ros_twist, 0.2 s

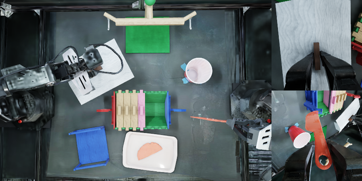R -47 -262 294, 21 59 -78, 0 80 60, 21. L 129 166 150, 20 -41 -89, -89 -45 0, 10. Camera 5 0 900, 7 2 -100, -1 -100 -2

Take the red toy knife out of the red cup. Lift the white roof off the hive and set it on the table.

right_twist: {linear: {x: -0.109, y: -0.009, z: -0.030}, angular: {x: 0.17, y: -0.41, z: 0.22}}
right_gripper: {position: 0.000}
left_twist: {linear: {x: 0.008, y: 0.069, z: -0.100}, angular: {x: 0.00, y: 0.03, z: 0.12}}
left_gripper: {position: 0.000}
